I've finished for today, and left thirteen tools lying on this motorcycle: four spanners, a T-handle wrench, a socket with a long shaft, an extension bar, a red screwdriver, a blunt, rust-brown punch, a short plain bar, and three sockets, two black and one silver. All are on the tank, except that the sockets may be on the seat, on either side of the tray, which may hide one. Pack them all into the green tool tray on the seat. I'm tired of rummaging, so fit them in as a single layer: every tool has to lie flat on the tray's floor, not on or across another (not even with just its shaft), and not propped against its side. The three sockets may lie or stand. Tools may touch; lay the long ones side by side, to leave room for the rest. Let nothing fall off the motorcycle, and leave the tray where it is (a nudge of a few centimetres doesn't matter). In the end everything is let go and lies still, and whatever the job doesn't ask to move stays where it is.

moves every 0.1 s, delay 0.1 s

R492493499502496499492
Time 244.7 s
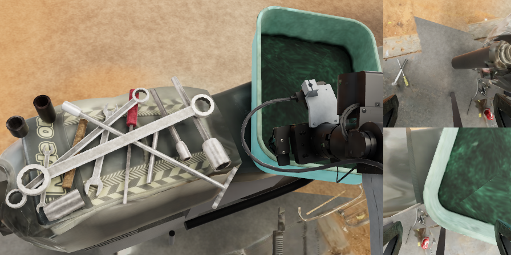C561 R574646325489588546597500523098 L401648283487589544597502525098

R484487498504491498492
R471484497505485497485
R463481497506480495489
R461483497506477494486
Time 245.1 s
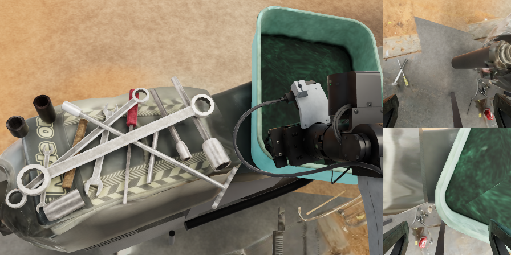C561 R568645324486588546595499532083 L401648283487589544597502525098

R463487498506477494491
R466489499506476494488
R467489499506476494491
R468488500507475494488
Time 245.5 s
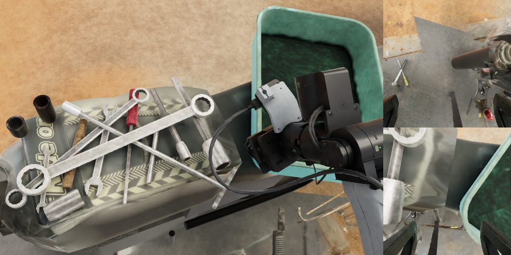C561 R555643323478587544583493555066 L401648283487589544597502525098

R468489499507475495492
R468489499508475495489
R468488500508474496493
R468488501509474496493
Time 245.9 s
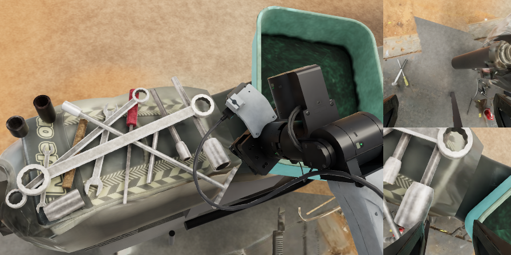C561 R545642321473587541567486573051 L401648283487589544597502525098

R467488501509473497500
R466488499508472498500
R466488498509472499500
R465488498509472500500
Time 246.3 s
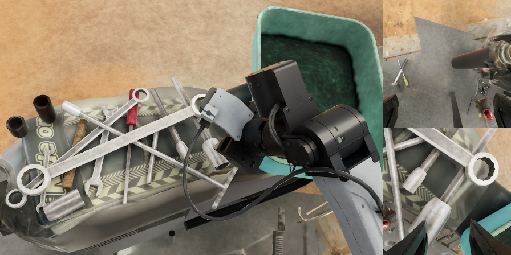C561 R536642321467586538545479587046 L401648283487589544597502525098

R464488497509472501500
R463487497509472502500
R463488496509471502500
R463487496509471503500
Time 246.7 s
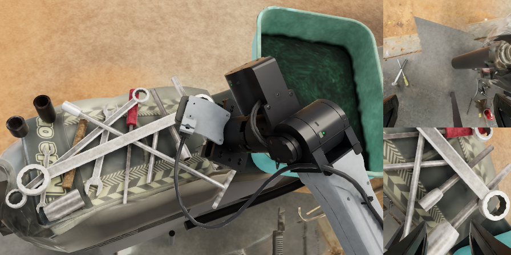C561 R527641321459585534521473594046 L401648283487589544597502525098

R462487496509471503500
R460487495509471504500
R459487494509471504500
R458487494509471505500
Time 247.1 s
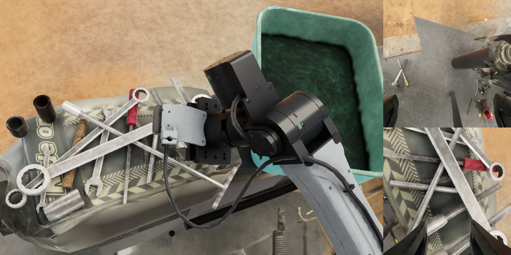C561 R517640320450583527496467595046 L401648283487589544597502525098

R456487494509471505500
R456487493508473506500
R458488493507475506500
R464488492506479505500
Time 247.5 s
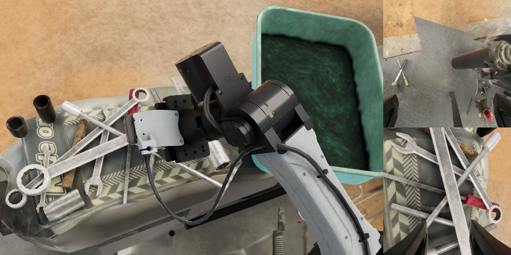C561 R504639319443580518474461588046 L401648283487589544597502525098

R475489493504484505500
R479490492503488504500
R481490492502491504500
R481491492502492503500
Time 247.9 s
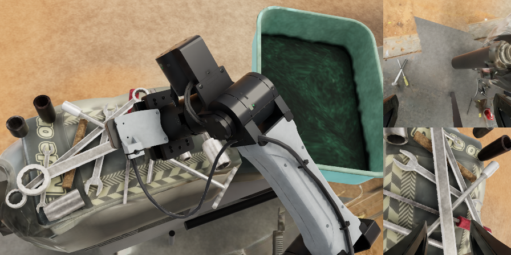C561 R497638319439578513463457583046 L401648283487589544597502525098

R483493493501493503500
R485493494501494503500
R486493494500494503500
R486493493500494503500
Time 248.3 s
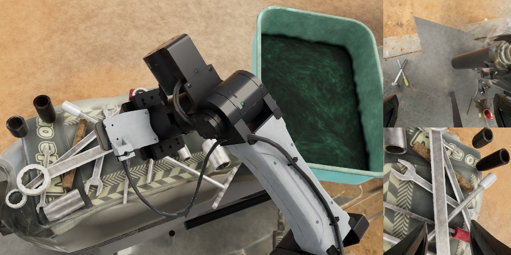C561 R493638318438577511460456581046 L401648283487589544597502525098

R486494493500494503500
R488494493500495502500
R491494493500496502500
R493494494501496502500
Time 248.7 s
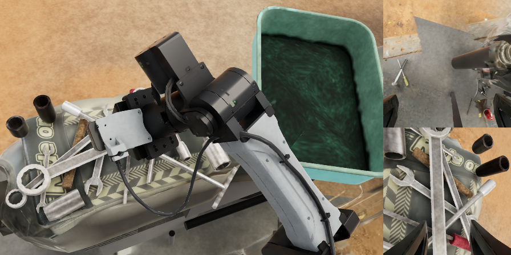C561 R491637318437577510458456580046 L401648283487589544597502525098

R495494494501497502500
R495494494501497503500
R495494494500497503500
R496494495500497502500
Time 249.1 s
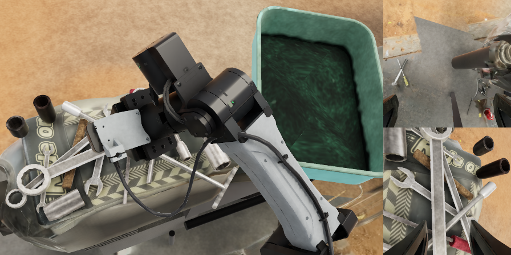C561 R490637317437577509458456579046 L401648283487589544597502525098

R497495497
R498497498
R499502499
R500503500
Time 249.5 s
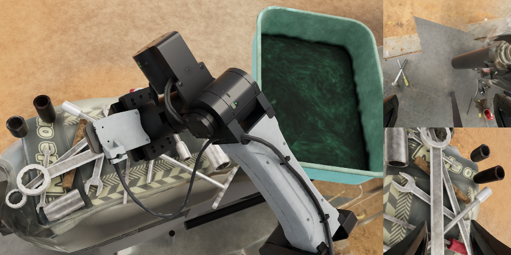C561 R489635317435576508457454578046 L401648283487589544597502525098

hold
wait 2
R501512500497501498500
R502523499495501496500
R502531501493501495500
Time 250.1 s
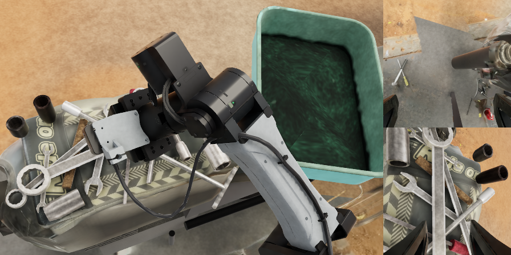C561 R489638316437577506456457579046 L401648283487589544597502525098

R502526502494501497500
R501518504
R501515506
R503509505
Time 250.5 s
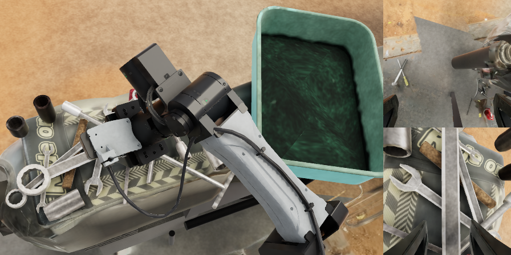C561 R487649317441581500453465581046 L401648283487589544597502525098

R504503503
R505497502
R506493501502501502500
R507490500502501502500
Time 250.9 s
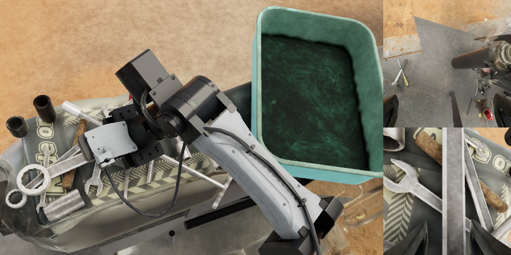C561 R486654318442581499452467582046 L401648283487589544597502525098

R507490501502501502500
R507490501502501502460
R507490501502501502460
R507491500502501502478
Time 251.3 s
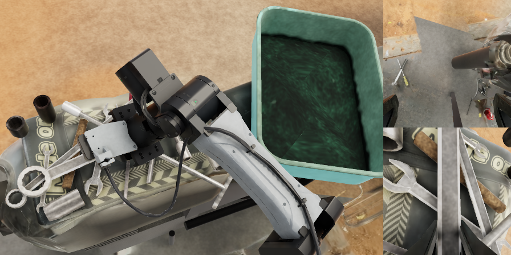C561 R486654318441581499452466581021 L401648283487589544597502525098

R507491500502502502481
R506491500502502502481
R503491501503501502481
R501485501503501502490
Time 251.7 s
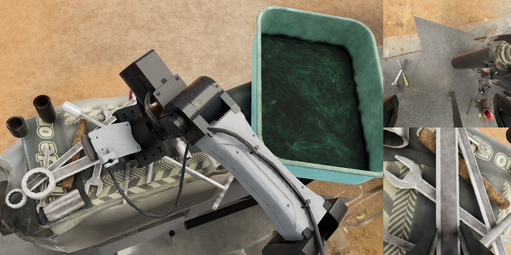C561 R488654318442581499453467582020 L401648283487589544597502525098

R501480501502501502490
R500468501503501504490
R496460503505502506490
R502460505507504506490
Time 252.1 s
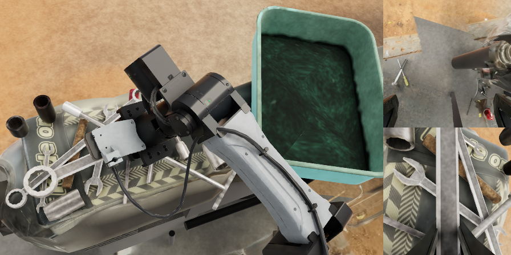C561 R490647317441581502454464581020 L401648283487589544597502525098

R509467505506507504490
R513479505504508502490
R514483505503507502490
R513483502503505503490
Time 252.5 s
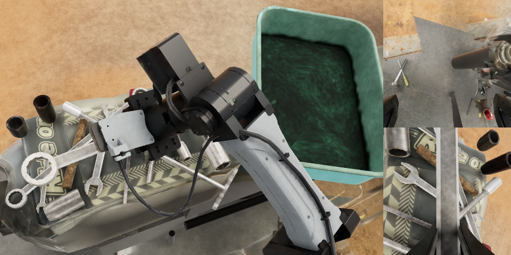C561 R492639318438578508459459581020 L401648283487589544597502525098

R512484499503503503490
R510487497502503502490
R508491497
R508494498
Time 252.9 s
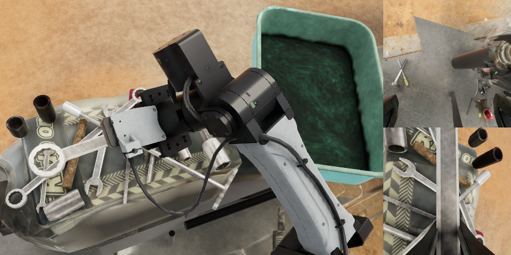C561 R496634318437576513462455581020 L401648283487589544597502525098

R508495499501502501490
R506494499
R503493499
R500493500
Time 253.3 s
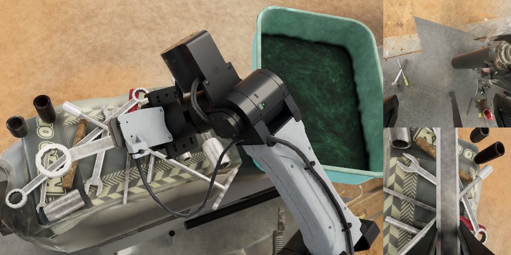C561 R499634318438577514463456582020 L401648283487589544597502525098

R499496501
R498496501
R498496501
R499497500
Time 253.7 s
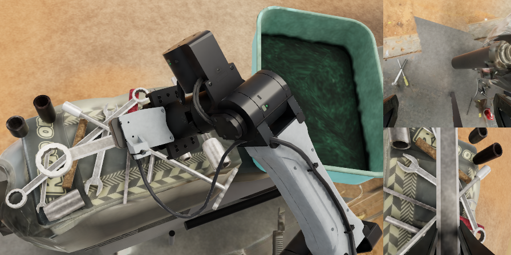C561 R499634318437577514463455581020 L401648283487589544597502525098

R499497500
R500498500
hold
hold
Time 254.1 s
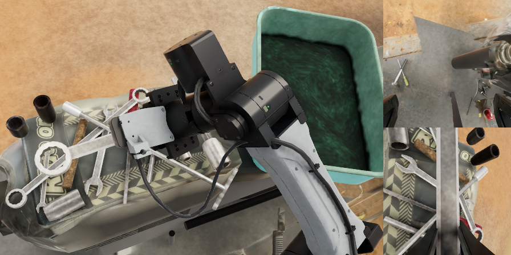C561 R499633318437576515464454581020 L401648283487589544597502524098

hold
R511501506499504500490
R523502512499507500490
R535502517498511499490
R538502518498512500490
R535503516498512500490
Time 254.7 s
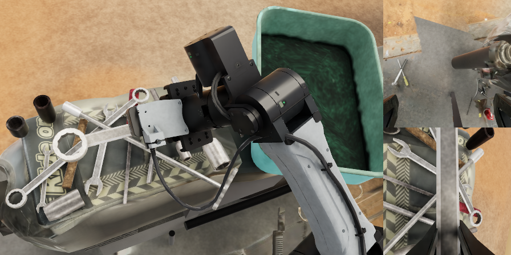C561 R507633323439576520471454584020 L401648283487589544597502524098

R535505516497513500490
R535505518497514500490
R533506518497514500490
R534506519496516500490
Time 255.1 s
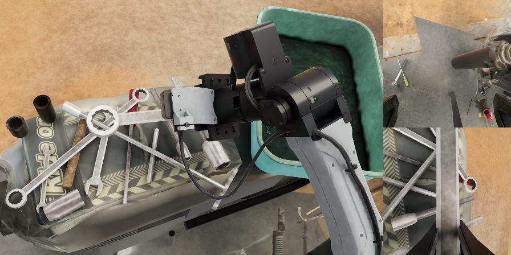C561 R519634329442577529485456588020 L401648283487589544597502524098

R535506519496518500490
R530506516496516500490
R532506516497517500490
R534506518497519500490
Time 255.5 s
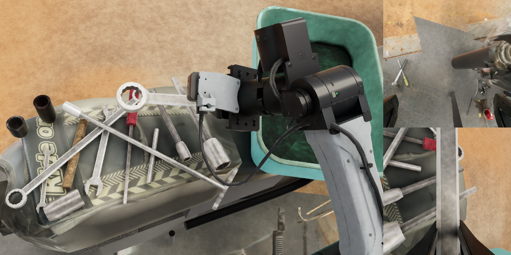C561 R530635336448577536501458591020 L401648283487589544597502524098

R528505515497516500490
R530506516496518500490
R532507517496520500490
R527506515496516500490
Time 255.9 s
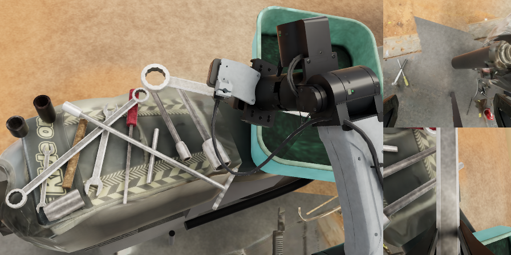C561 R540635341455578544518460590020 L401648283487589544597502524098

R530507516496518500490
R532507518496520501490
R526507515497516501490
R529508518497518500490
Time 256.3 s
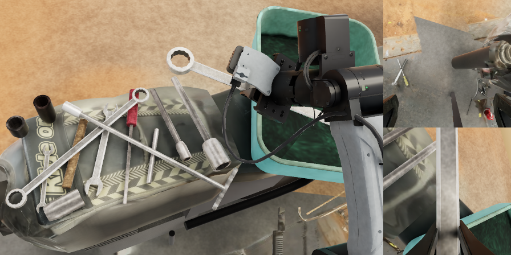C561 R550635345463578550535462585020 L401648283487589544597502524098

R532510520495520501490
R526510517495517500490
R529511521496519500490
R532510525496521501490
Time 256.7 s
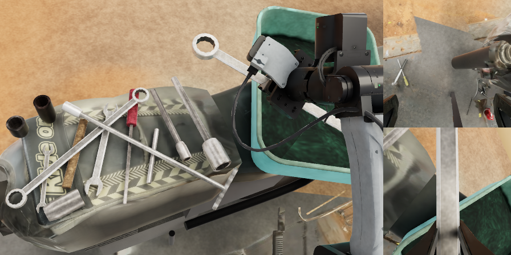C561 R559636349472579554551464578020 L401648283487589544597502524098

R540510529496525502490
R545510531496527502490
R531508524497519501490
R531507523498519501490
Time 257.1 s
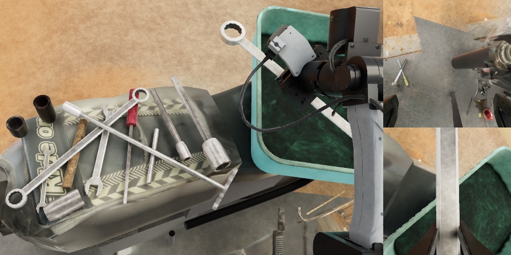C561 R570638355483580557568468566020 L401648283487589544597502524098

R533506524498520501490
R529505521498517501490
R534509523497519501490
R537510523497521501490
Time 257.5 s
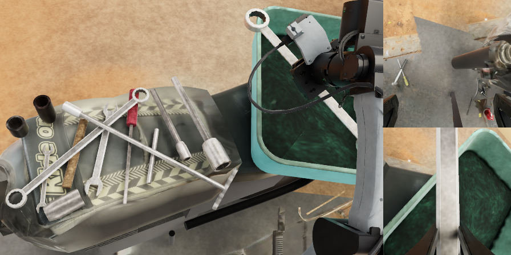C561 R578637361491580559579470553020 L401648283487589544597502524098

R532509520498518501490
R535511520499519501490
R538510522501519501490
R536508523502518501490
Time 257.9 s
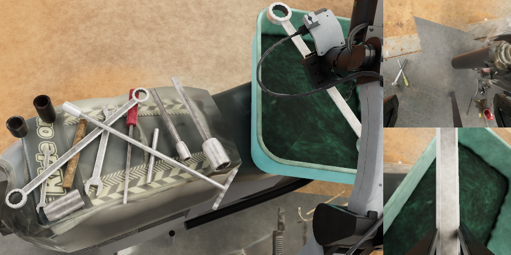C561 R587639366499580560588472538020 L401648283487589544597502524098

R540510524501518501490
R541512524501519501490
R541511525501518501490
R541520523500519500490
